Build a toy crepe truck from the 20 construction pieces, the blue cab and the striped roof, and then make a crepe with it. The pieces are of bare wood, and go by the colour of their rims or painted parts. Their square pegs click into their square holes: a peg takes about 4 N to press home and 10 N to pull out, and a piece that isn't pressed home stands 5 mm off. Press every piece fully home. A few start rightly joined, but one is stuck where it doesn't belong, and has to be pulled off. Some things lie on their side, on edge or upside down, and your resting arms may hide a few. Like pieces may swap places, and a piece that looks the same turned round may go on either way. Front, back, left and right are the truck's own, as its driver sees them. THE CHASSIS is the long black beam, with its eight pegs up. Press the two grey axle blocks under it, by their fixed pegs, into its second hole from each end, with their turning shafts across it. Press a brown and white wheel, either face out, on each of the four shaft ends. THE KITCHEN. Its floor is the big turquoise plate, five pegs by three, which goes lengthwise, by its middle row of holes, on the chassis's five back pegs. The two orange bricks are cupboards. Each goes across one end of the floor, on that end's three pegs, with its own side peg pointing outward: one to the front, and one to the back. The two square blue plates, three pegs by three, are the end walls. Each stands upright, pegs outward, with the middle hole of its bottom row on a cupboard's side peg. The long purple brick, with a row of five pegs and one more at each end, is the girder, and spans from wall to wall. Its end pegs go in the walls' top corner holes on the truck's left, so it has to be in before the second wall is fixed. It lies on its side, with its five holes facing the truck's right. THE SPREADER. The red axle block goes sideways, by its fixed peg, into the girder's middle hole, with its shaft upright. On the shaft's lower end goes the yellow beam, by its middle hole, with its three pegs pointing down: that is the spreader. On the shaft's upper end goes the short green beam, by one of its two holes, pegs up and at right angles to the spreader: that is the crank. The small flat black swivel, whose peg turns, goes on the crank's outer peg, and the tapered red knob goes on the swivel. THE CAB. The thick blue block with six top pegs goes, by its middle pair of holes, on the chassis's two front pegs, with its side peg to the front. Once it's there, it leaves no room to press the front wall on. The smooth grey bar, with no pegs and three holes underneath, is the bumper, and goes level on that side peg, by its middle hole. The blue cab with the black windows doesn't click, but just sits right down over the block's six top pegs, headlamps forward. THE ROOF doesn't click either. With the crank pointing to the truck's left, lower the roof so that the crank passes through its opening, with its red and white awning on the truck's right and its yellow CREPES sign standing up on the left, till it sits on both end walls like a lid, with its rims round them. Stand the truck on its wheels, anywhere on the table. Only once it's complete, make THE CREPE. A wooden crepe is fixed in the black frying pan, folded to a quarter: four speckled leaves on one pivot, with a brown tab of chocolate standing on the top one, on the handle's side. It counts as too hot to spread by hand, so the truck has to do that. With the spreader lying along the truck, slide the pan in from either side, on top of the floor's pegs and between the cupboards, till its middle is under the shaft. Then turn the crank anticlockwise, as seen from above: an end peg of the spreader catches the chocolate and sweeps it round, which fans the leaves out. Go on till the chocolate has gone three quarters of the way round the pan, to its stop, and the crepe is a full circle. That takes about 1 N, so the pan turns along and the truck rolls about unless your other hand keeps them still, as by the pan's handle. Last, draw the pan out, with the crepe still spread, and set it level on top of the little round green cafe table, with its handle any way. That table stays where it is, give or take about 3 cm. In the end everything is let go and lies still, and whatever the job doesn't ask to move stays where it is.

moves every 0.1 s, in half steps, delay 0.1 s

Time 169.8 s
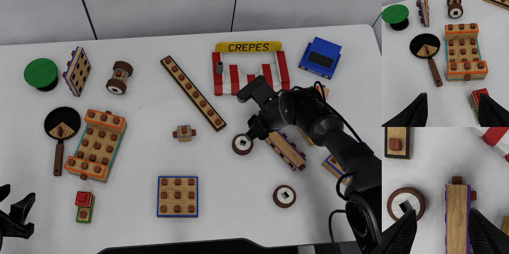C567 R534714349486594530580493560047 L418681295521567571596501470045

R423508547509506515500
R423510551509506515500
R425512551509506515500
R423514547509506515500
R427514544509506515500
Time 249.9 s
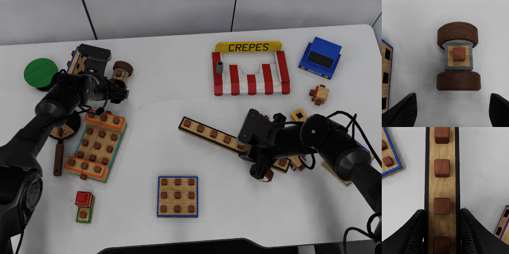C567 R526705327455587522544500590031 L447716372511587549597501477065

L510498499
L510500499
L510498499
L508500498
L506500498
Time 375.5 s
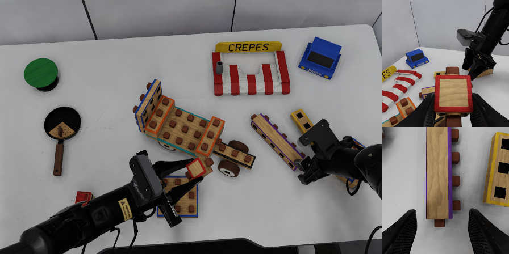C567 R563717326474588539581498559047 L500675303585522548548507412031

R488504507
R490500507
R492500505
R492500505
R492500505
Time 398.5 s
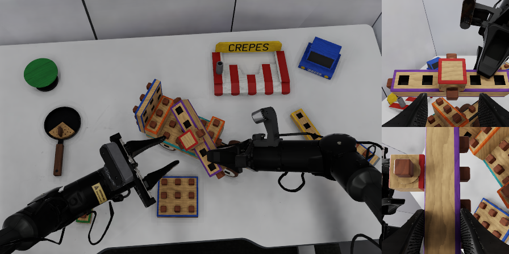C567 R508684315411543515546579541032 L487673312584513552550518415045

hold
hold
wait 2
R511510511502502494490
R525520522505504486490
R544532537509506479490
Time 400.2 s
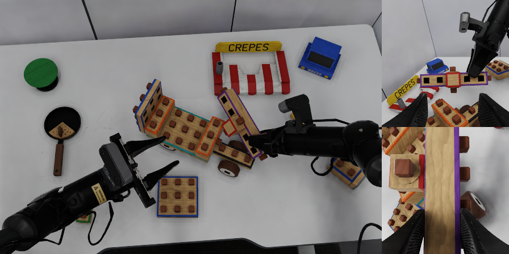C567 R536700331435570531575550544032 L488673311584513552550518415045

R582532541510504471490
R584530539510504471490
R586528537510506471490
R586528535510504471490
R588526531510504471490
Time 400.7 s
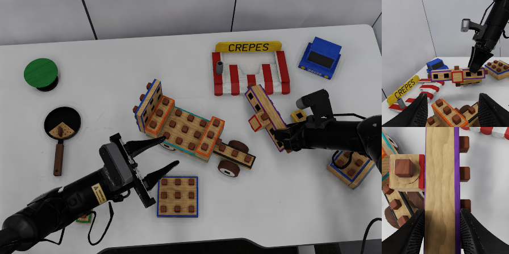C567 R554706338452579537585530544032 L488673311584513552550518415045

R590524530508504470490
R590524530508504470490
R590520528508504472490
R585518523508504474490
R575514521505504476490
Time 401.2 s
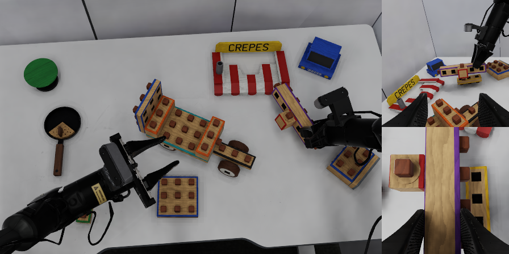C567 R569710341466585541589515543032 L488673311584513552550518415045

R563512520505502480490
R549508517505502484490
R539510514505502488490
R533512512503502490490
R531514512503502490490
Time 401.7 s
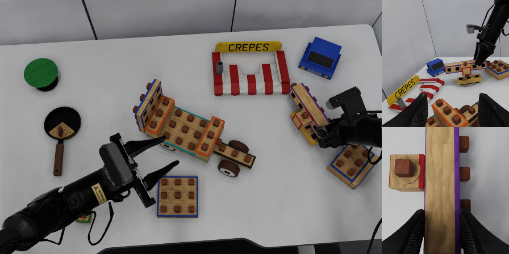C567 R577712342474587542590507543032 L488673311584513552550518415045

R527514512503502490490
R527512512502500492490
R525512512502500492490
R525512510502502492490
R521508511504502494490
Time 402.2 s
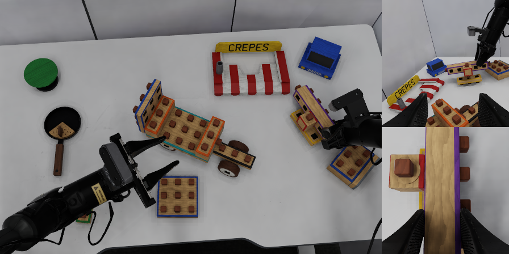C567 R580715342477588542590503543032 L488673311584513552550518415045

R517504511504502494490
R513504509
R510502507
R508504506
R508504506
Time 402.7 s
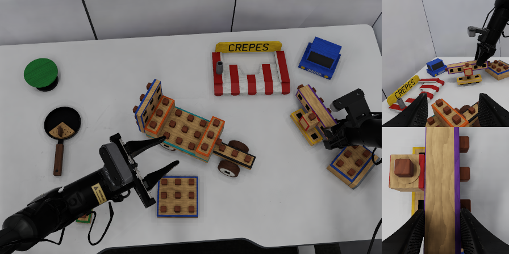C567 R582715343478588543590501543032 L488673311584513552550518415045

R508502504
R506500504
R504500502
hold
hold
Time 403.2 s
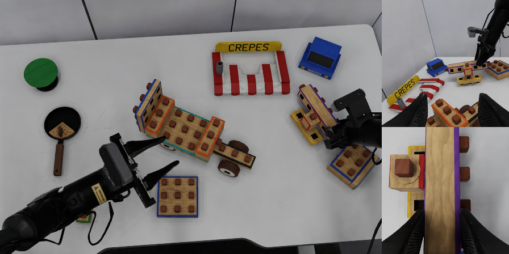C567 R582715343479587544591501542032 L488673311584513552550518415045

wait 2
R498502502
R498504502
R498506500
R498506500
R498506500
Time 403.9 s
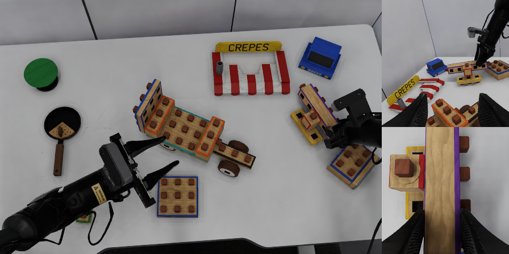C567 R583716344479587544591500542032 L488673311584513552550518415045

R498506498
R498504496
R498504496
R498504496
R498502496
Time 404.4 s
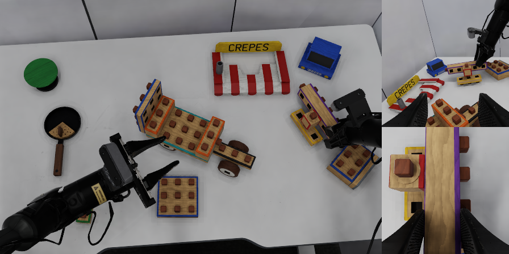C567 R583716344479587544591500542032 L488673311584513552550518415045

R498504496
R498502496
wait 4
R498500500
R498500498
R498502498
R500502500
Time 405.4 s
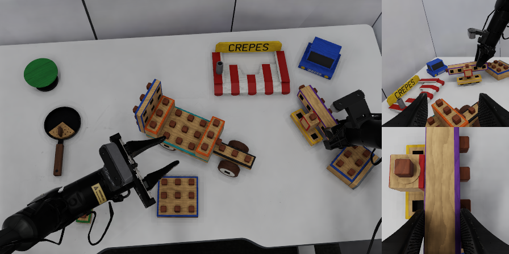C567 R582717343479587544591501542032 L488673311584513552550518415045

R500502502
hold
hold
R500504502
R500504502
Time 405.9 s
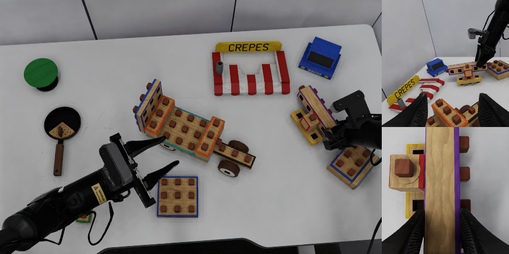C567 R582717343479587544591500542032 L488673311584513552550518415045

R500506500
R500506500
R500506500
R500506500
R500506500
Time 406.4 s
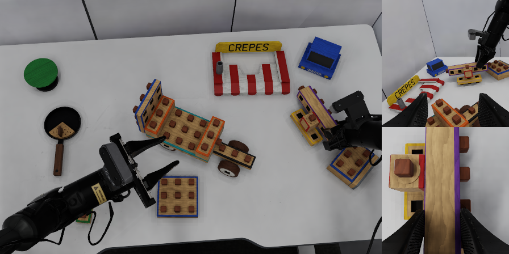C567 R582718343479587544591500542032 L488673311584513552550518415045

R500506500
hold
hold
hold
R498514494496500500490
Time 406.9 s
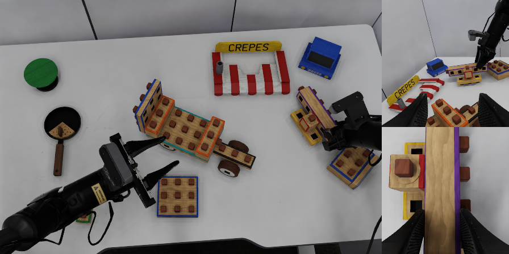C567 R583719344479587544591500542032 L488673311584513552550518415045

R497526486492498498490
R495534482488498497490
R495540478486496495490
R497536478488496495490
R497530480490494495490
R497530480490494495490
R497530480490494495490
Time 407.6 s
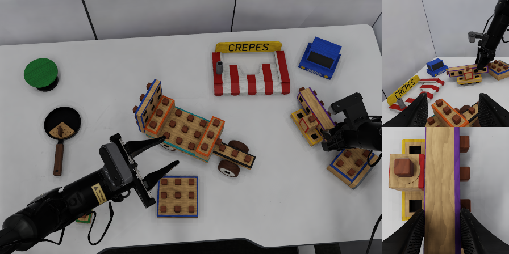C567 R583720343480588543592501540032 L488673311584513552550518415045

R497528480490494495490
R499518488496494498490
R500508496500496500490
R500504498502496500490
R500498502504498502490
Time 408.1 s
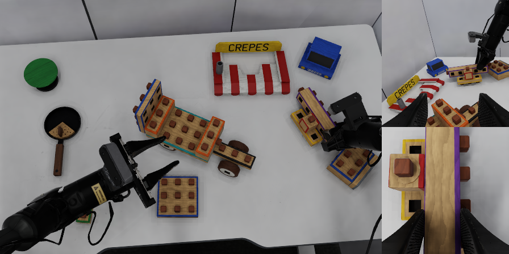C567 R583720343480588544591500542032 L488673311584513552550518415045

hold
hold
hold
hold
R500482500 L487500511502494504500
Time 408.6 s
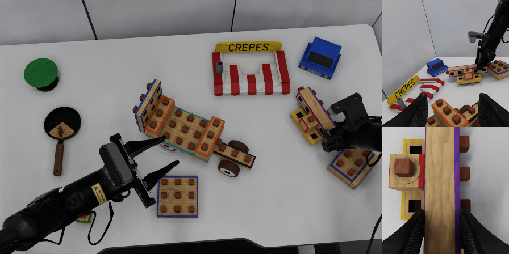C567 R583720344479587544591500542032 L487673311584513552550518415045

R500464500 L475502522504486506500
R489440509502496500490 L453504541503476510500
R479418521506492498490 L437508554505468514500
R479432521506492498490 L449508543503474512500
R464438526508488498490 L448510539501474512500
R450440531508482498490 L441510540501472514500
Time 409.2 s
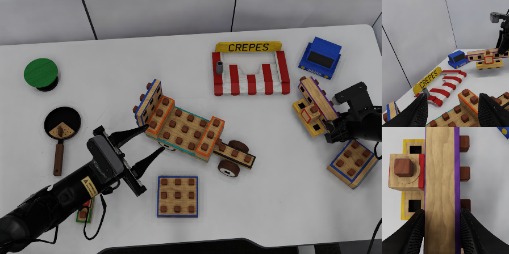C567 R580709347478586546589499545032 L478673319573516566562524425045

R442436534510480499490 L433510542501470516500
R434434534510478499490 L425510541501468516500
R430436530510478499490 L423512539499468516500
R428440526510478499490 L424512535497470516500
R423444519508478498490 L422514531495470516500
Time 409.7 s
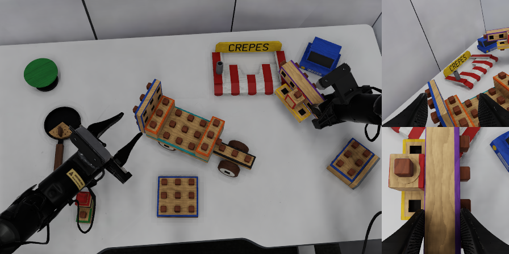C567 R566699354471584547582496557032 L464674327556522580573532440045

R417448515504478498490 L418514527495468516500
R417450513504478500490 L420514525495470516500
R415454507502478500490 L417514519493470516500
R414460503502478500490 L415516515491470515500
R416464501500478498490 L415516511491470515500
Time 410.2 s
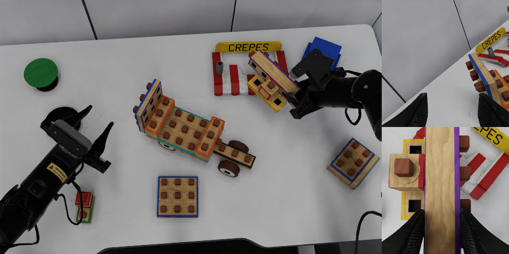C567 R551692356465583544574496568032 L450676331538529588580537453045

R414466495500478498490 L415518507489470515500
R414466493500478498490 L414520501487470513500
R416466491500478498490 L414522497485472513500
R415470483498478498490 L414524491483472511500
R415474477496478496490 L415524485481472511500
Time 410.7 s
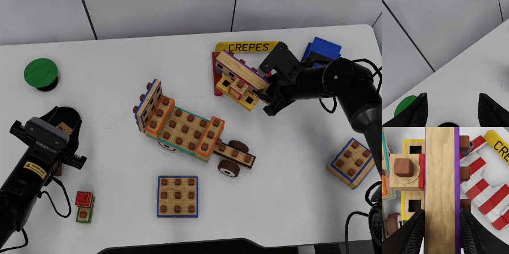C567 R532686354458583536561496579032 L432679332515539591585541468045

R420476473496480496490 L419524481481472511500
R422486465494480496490 L419526475479472509500
R424494459492480494490 L420528467478474507500
R430500458490482493490 L426526465478476505500
R446508465492486494490 L431528456476476503500
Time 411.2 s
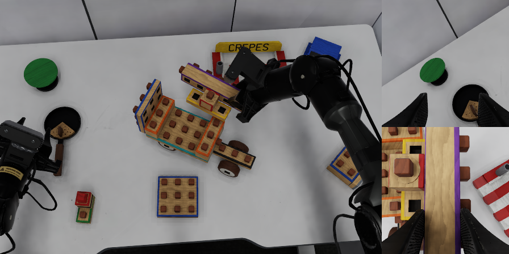C567 R516686346456586525549500587032 L416683327496551586588542479045

R460516471494490496490 L433532448472478502500
R469518480498492496490 L441530448474480500500
R478498495502494498490 L450532439470482494500
R485480509508498500490 L456532431469482490500
R491468517512500503490 L466530434473486490500
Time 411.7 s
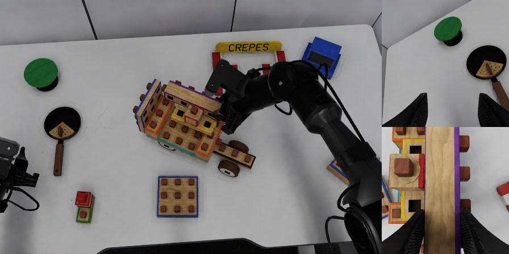C567 R511689343456588521545501589032 L404687317485564576591538486045

R488444527518500505490 L486528429473492482500
R486426537524500507490 L499526420474494474500
R486430533522502507490 L508520434477500479500
R488426531522502507490 L534510440484508471500
R488416531524502507490 L552498439490512465500
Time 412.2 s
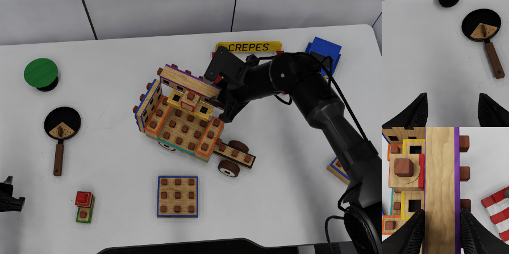C567 R509680349453584529545495589032 L402691303490576564596523487045

R490428525522502505490 L545496455494512474500
R493452514514500503490 L558482468502518472500
R496470506508500502490 L568470474510522471500
R496476502508500500490 L557472479509520477500
R498478502506500500490 L559466488513522479500
